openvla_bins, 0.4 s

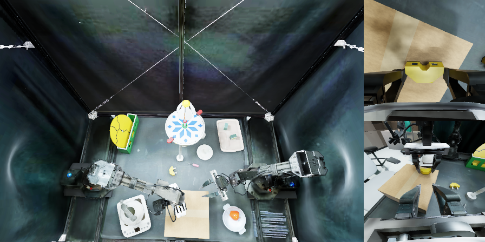R 103 360 1039, -90 43 12, -35 -85 39, 30. L -15 412 1059, -1 44 90, -34 -85 41, 53. Camera 1250, 1 -43 -90

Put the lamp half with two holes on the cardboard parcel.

128 128 128 129 129 127 116 128 128 128 128 128 128 48
